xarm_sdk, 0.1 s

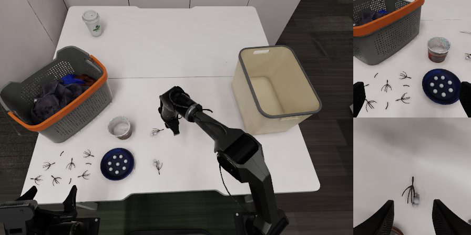R 392 -4 113, 15 10 -98, -93 -33 -17, 39. L 104 305 268, 88 0 -47, -1 -100 -2, 100. Camera -2 -2 866, 48 -5 -88, -3 -100 3
right.set_servo_cartesian([392.4, -3.6, 112.9, -170.1, 2.7, -69.7])
right.set_gripper_position(333)
left.set_servo_cartesian([104.1, 305.2, 268.2, -177.6, -62.0, -2.9])
left.set_gripper_position(850)

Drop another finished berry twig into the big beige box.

right.set_servo_cartesian([382.5, 42.7, 64.7, -172.3, 3.5, -71.0])
right.set_gripper_position(345)
left.set_servo_cartesian([104.1, 305.1, 268.4, -177.6, -62.1, -2.9])
